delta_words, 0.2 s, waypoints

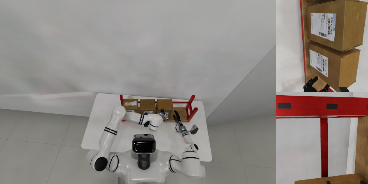R 316 1213 563, -25 17 95, 0 99 -17, 62. L 186 1038 489, 32 77 56, 1 -59 81, 0. Camera 1331, -1 83 55, 100 1 0

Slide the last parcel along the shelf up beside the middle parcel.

R right 3 near 2 cw 1 L near 7 tipaway 2
